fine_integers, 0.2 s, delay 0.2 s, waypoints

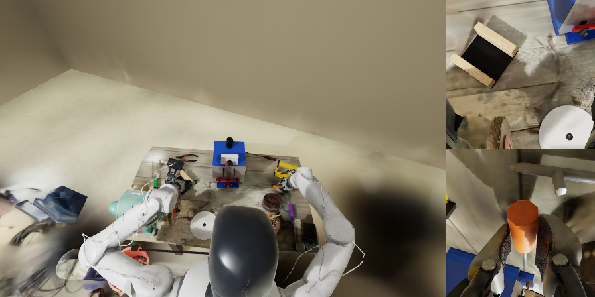R 599 -292 27, 28 27 -92, -96 0 -29, 22. L 458 251 269, 79 -11 -60, -13 -99 2, 120. Camera -42 31 1106, 65 4 -76, 9 -100 2
59874,-29238,2720,-19817,19003,-270,2245,45808,25062,26895,27448,-1621,13676,12020

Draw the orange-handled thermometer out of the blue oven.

59909,-29526,2094,-19930,19038,-423,0,45808,25062,26895,27448,-1621,13676,12020
